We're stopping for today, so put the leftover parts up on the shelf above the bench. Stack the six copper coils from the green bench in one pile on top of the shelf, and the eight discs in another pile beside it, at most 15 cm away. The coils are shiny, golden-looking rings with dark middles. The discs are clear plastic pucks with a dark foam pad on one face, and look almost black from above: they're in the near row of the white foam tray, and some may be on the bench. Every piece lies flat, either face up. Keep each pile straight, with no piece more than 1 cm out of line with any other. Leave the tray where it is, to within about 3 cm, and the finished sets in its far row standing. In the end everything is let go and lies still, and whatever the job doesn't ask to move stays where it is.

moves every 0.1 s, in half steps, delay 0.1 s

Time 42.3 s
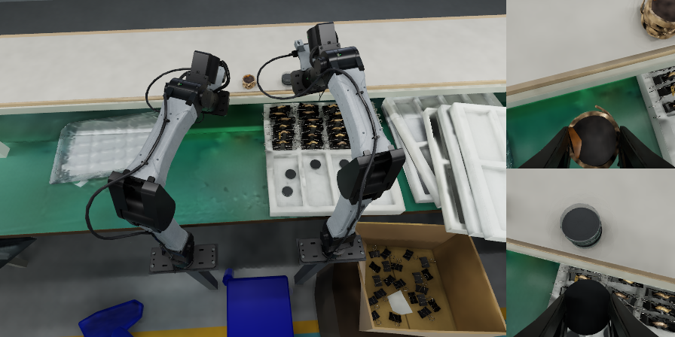C561 R532655407481582554595502531034 L476661398512579560598501479040

R485462544507508499500 L602438581511530496500
R499470522507506499500 L572448555509518495500
R503472512510506498500 L552452536511510494500
R508476506508504497500 L528458515510504493500
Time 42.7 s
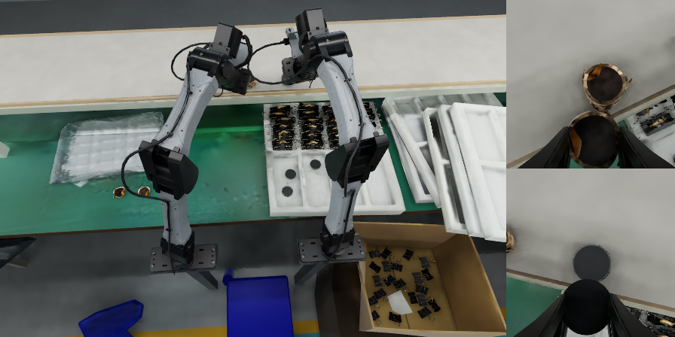C561 R528652413482582554596502529034 L490657411521579558594501465040

R509476504508504497500 L515462505510502493500
R509476504508504497500 L509468500509502495500
R509478504505502498500 L509470500508500497500
R507484503 L507470499506500496500
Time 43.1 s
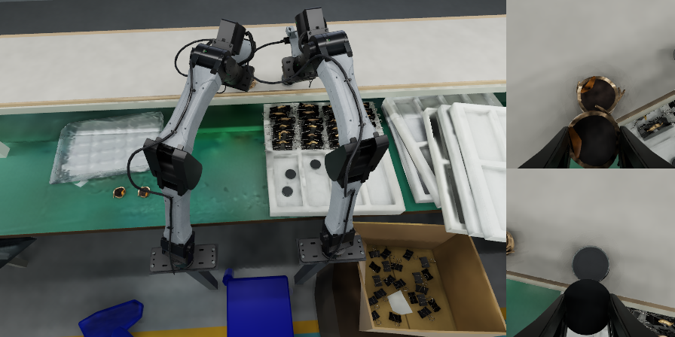C561 R528651413483581555596501528034 L492655413522578558593501464040

R505492502 L507470499509500495500
R504502502 L506476501506500496500
R504502502 L505486498
L502486496
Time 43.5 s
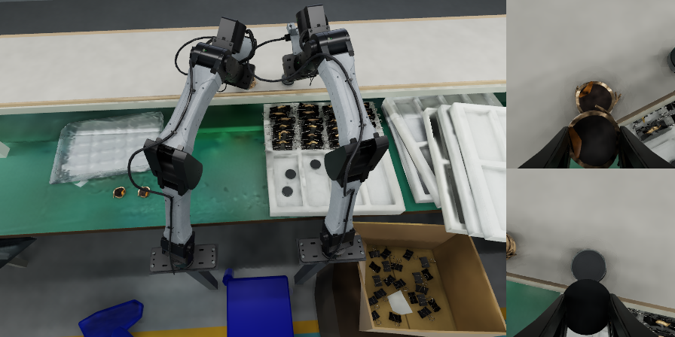C561 R529649414483581557596501528034 L493653413523577560593501463040

L501492498
L498492499
L498492499
L499496497
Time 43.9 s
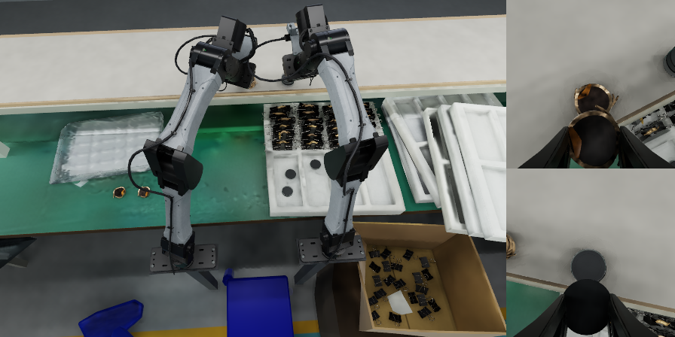C561 R529649414483581556596501528034 L493652413524576560593500463040

hold
hold
R498506505 L502506505
R497512512 L504510511
R493522525 L508524526
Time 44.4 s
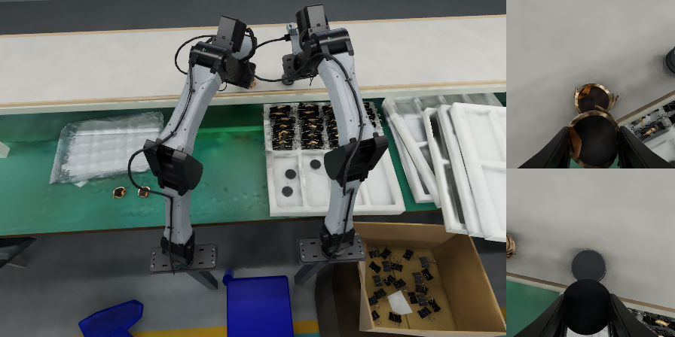C561 R529649414483581556596500528034 L493652413524576560593500463040

R489532539 L515538540
R488536541 L518550543
R489530534 L517554541
R492518523 L513540530
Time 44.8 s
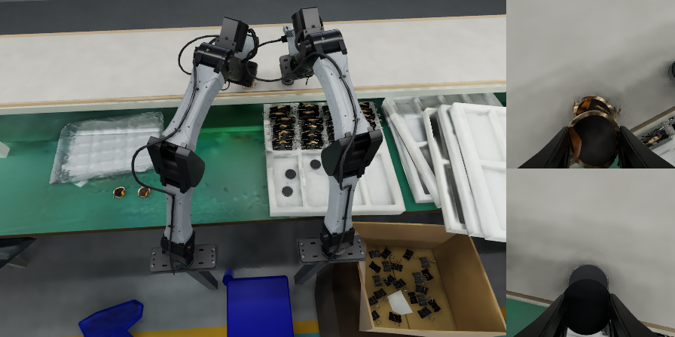C561 R527655419484582555596500528034 L495655417524575561593500463040

R494508517 L509528524
R497504512 L505516518
R496502509 L505512513
R497500507 L503512512
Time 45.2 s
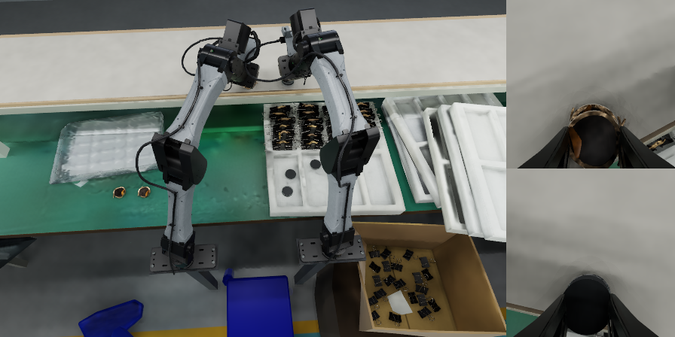C561 R527657421484582555596500528034 L496658419524576560593500463040

R497496507 L504512511
R498496505 L504514511
R498496505 L504512511
R498498504504500502514 L503514508500500500514
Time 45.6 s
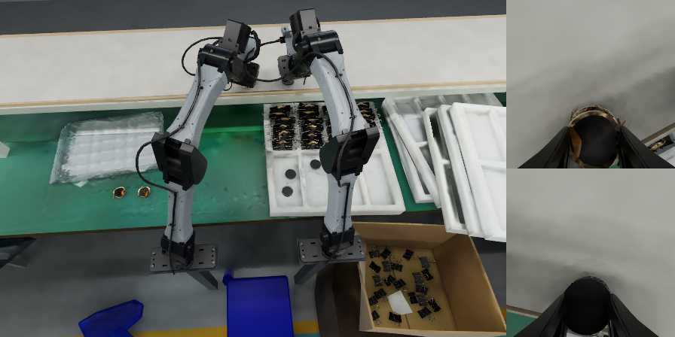C561 R527656421483581556596500528034 L496658420524576561593500463040

R499500502502500501512 L502510505500500500514
R500504496498500499507 L500508500497500501508
R501506494 L499512497
R502506495 L499510497
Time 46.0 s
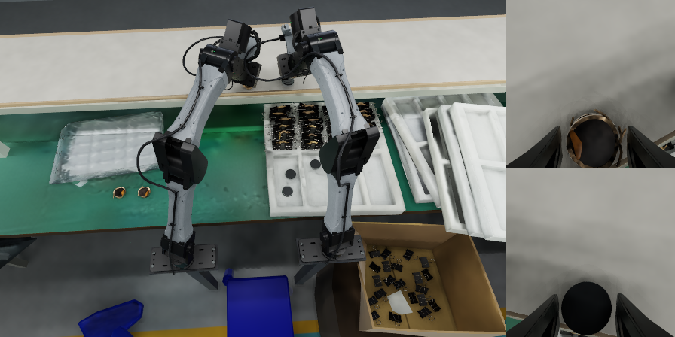C561 R526656423483580557596500528046 L496659421524575561593500463053

R502506495 L500506500
R501506494
R501504494
R504496486 L493494486500500500506
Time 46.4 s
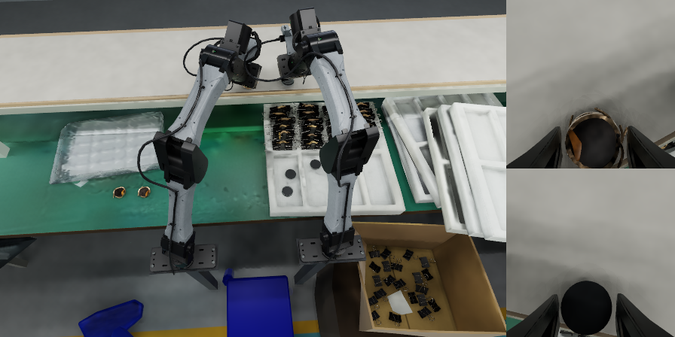C561 R526656422483581557596500528046 L496660421524576561593500463053

R508488477 L489488475500500500506
R518472447 L470478440
R528450418 L453450411
R562454401510506502500 L410444393511490496500
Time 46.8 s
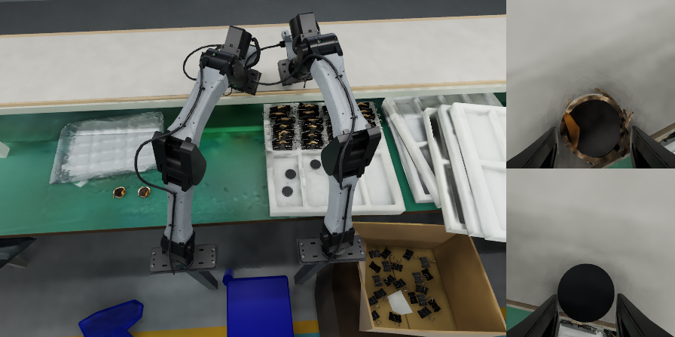C561 R528659418484583553596500528046 L495664416522580556593500463058

R592478394512512503500 L376456391515482496500
R615526407510518502500 L347496398510474498500
R615562420505520502500 L340524408507468499500
R604590431502520501500 L345546415504466500500
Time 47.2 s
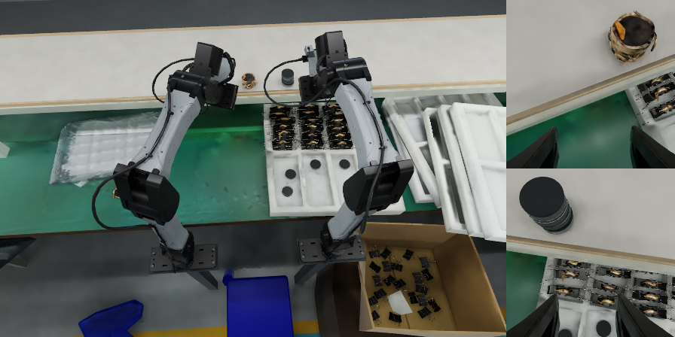C561 R543658400489581558598499520046 L476660398518576562596500473058

R596602438501520503500 L351556417504466502500
R593606441502520501500 L352560420504464502500
R592606443504520502500 L354562421505462502500
R590608446504520502500 L356566421505462502500
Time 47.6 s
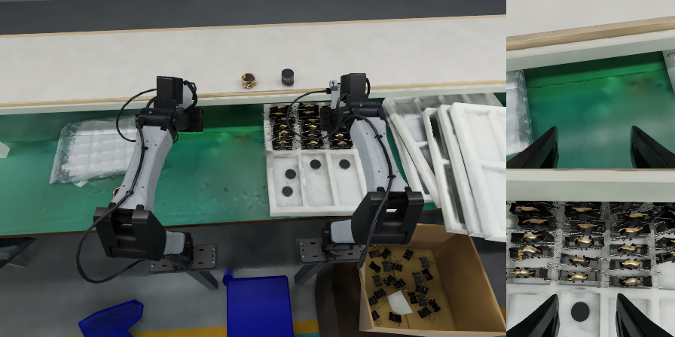C561 R561678389498581559600499505046 L450670385504576565600499495058

R588608446504518502500 L358568420504462502500
R579612452503514503500 L358570420504464502500
R568614456503512503500 L362570422504464502500
R545602468501506503500 L366572422503468503500
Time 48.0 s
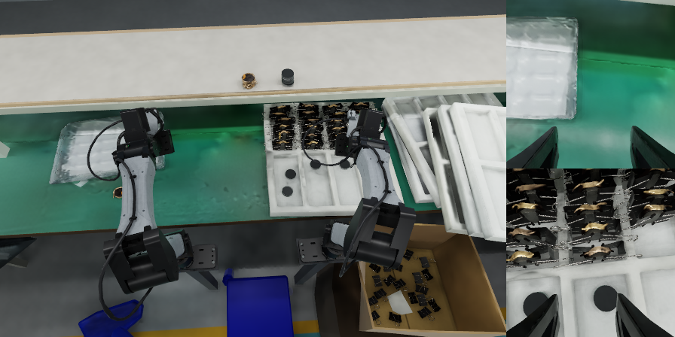C561 R578698380506580560600499491046 L424682372486575565597499522058

R526590477501502503500 L368572423503470503500
R510564492 L371576422503474503500
R502550495 L374578423501476503500
R500524500 L393600432497482501500
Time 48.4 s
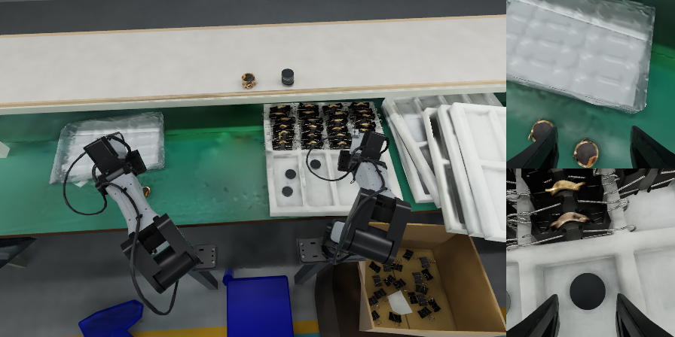C561 R583712376508580560599499488046 L398693360469573562589499545058

R501510503 L406618440498484499500
R501504503 L447624456498490499500
R501502503 L479620469497494497500
L503590479
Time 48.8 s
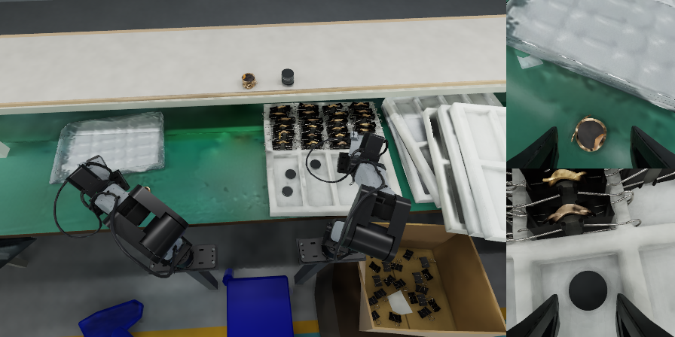C561 R582714376508580560599499489046 L381711352461571558583500556058

L507566484
L508534488
L506518487
L505508489
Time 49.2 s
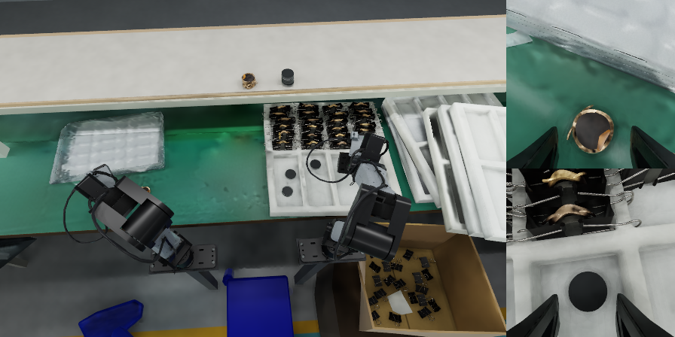C561 R583714376507580560599500489046 L382720351462573557583499556058

L505506489
L505506489
L505506489
L503504493
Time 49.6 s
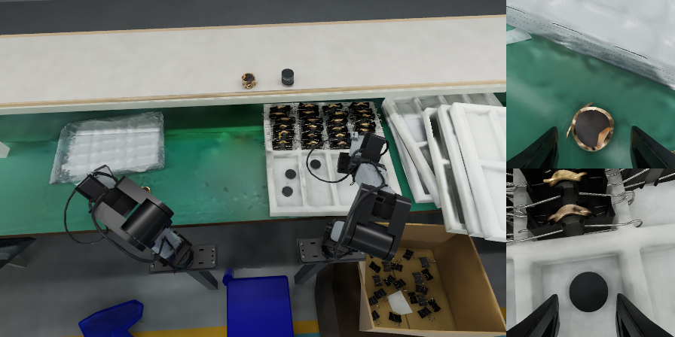C561 R582715376506579560599500489046 L382721350463573557583499556058

hold
hold
hold
L498496499
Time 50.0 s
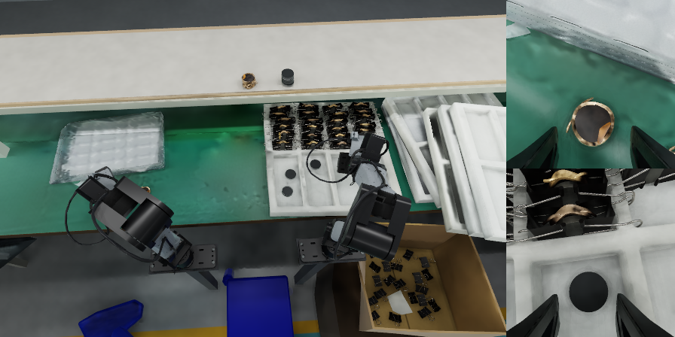C561 R582715376506579560599500489046 L382722350462573557583499556058

L498496499
L497496501
L499496502
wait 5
R501508507 L498506505
R502516514 L493514510
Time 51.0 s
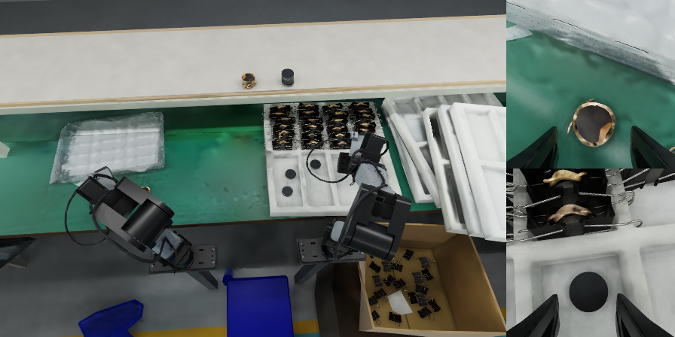C561 R583715376506579561599500489046 L382721350462573557583499556058

R500530511 L494530513
R498538505 L497546512496498494500
R496538500 L501548507496498494500
R495532498 L507546503494498493500
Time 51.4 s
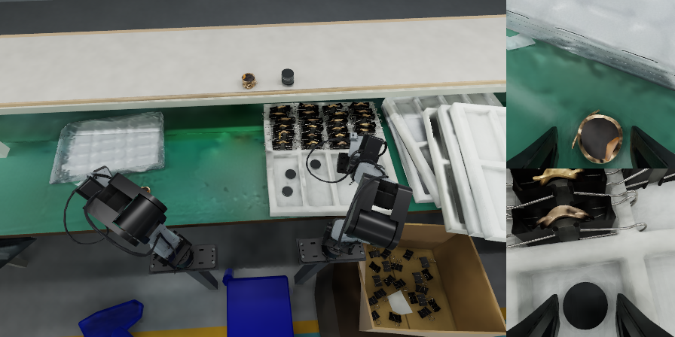C561 R583719378507579561599500489046 L379723352460570559583500556058

R496520498 L510538498494498493500
R496514500 L510532498494498493500
R496508500 L507524499496498494495
R496504500 L508522497496498494495
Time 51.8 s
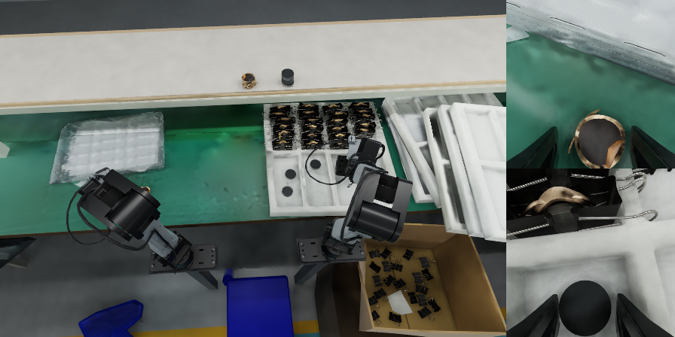C561 R583723378506579561599500489046 L379726352460571559583500556057

R497502501498500499495 L508520497496498494492
R497500501500500500495 L508520497496498494492
R497500501500500500492 L507520499496498494492
R497498501500500500492 L507520499496498494492
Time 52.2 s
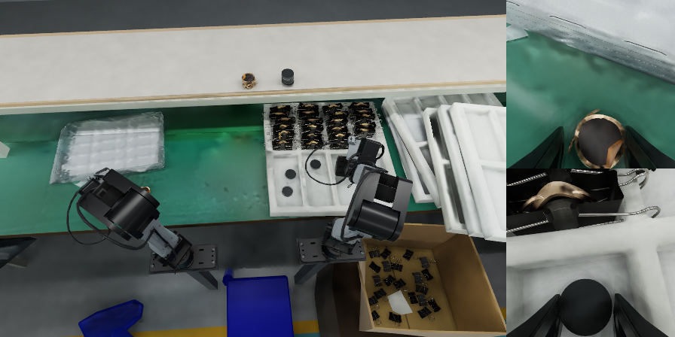C561 R583723378506579560599500489041 L379727352461571559583500556047

R497498501500500500492 L505516498495498496492
R499498502501500498492 L506516496495498496492
R500498500500500500492 L504514495495498498492
R500498500500500500495 L503514493495498498492
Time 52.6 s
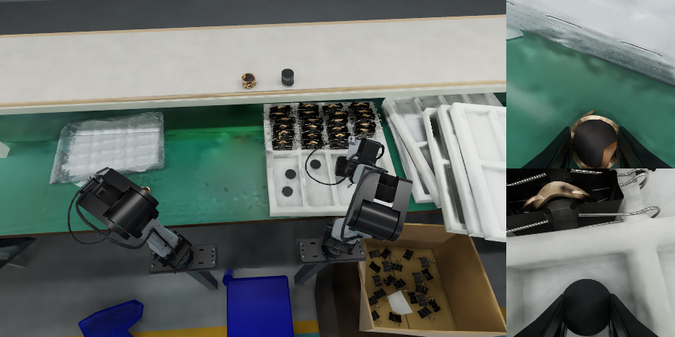C561 R583723378506579560599500489034 L380727353461570559583498556036

R499498502500500500495 L505514494495500498492
R499498502500500500506 L507514494495500498493
L509514495495502496494
L509516495495502496500
